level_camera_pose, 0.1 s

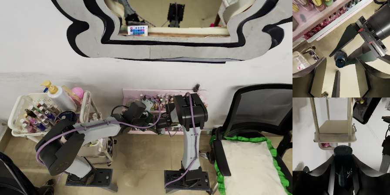R -22 850 378, -94 35 -3, 3 -1 -100, 27. L -19 804 377, 41 73 55, 80 0 -60, 54. Camera 950, 0 83 55, 100 0 0
R495713344406535497503499400027 L495701344541573555580500440054

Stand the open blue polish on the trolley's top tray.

R495713344406535497503499400000 L495700344541572556580500440054
